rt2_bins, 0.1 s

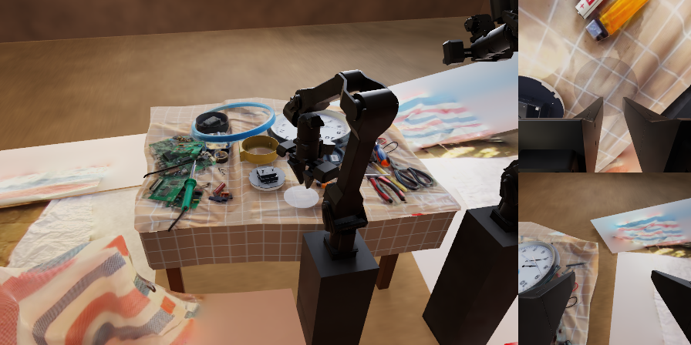R 353 -231 309, 80 -1 -60, -1 -100 1, 86. L 204 259 54, -3 0 -100, -90 -43 2, 21. Camera -580 542 677, 80 -16 -58, -20 -98 0

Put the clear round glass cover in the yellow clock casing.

0 128 128 128 128 128 128 0 129 128 127 128 128 128 184
